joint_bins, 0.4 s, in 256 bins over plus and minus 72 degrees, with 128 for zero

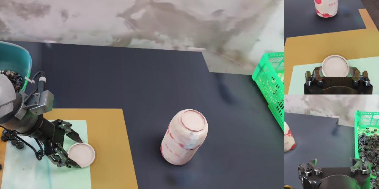R joints -132 53 109 122 50 -34 -52, 289 -445 158, 74 32 -59, 36 -93 -4, 88. L joints 137 26 -81 -101 -50 2 50, 398 156 11, -5 -64 -77, -100 8 0, 70. Camera -12 204 780, 61 -24 -76, -13 -97 20

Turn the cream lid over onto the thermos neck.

128 128 128 128 128 128 128 255 124 126 127 126 127 131 132 82
